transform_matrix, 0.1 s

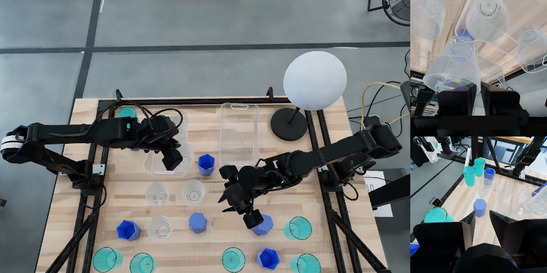R -130 -33 210, -27 67 -69, 91 40 3, 25. L 75 115 207, 24 -59 -77, 87 48 -9, 6. Camera -285 20 1018, 43 0 -90, -1 -100 -1
right matrix: -0.298 0.915 -0.274 -0.130 0.620 0.403 0.673 -0.033 0.726 0.031 -0.687 0.210; gripper: 0.025
left matrix: -0.430 0.870 0.241 0.075 0.650 0.483 -0.586 0.115 -0.626 -0.095 -0.774 0.207; gripper: 0.006

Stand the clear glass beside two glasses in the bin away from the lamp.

right matrix: -0.257 0.931 -0.259 -0.154 0.641 0.365 0.676 -0.042 0.723 0.008 -0.690 0.198; gripper: 0.026
left matrix: -0.427 0.871 0.242 0.099 0.652 0.482 -0.585 0.137 -0.626 -0.092 -0.774 0.206; gripper: 0.000
